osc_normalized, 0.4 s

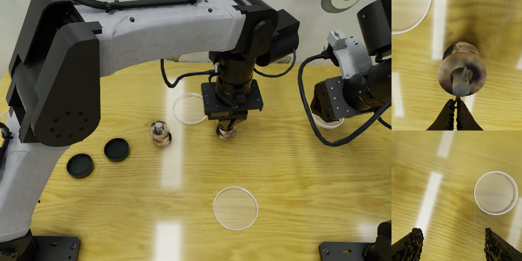R 256 -236 123, 42 13 -90, 28 -96 0, 53. L 246 -52 69, -2 1 -100, 12 -99 -1, 5. Camera -86 1 564, 54 2 -84, 2 -100 0

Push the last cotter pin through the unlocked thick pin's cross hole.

[0.000, 0.000, 0.000, 0.000, 0.000, 0.000, -0.13, 0.021, -0.008, -0.023, 0.000, 0.000, 0.000, 1.00]
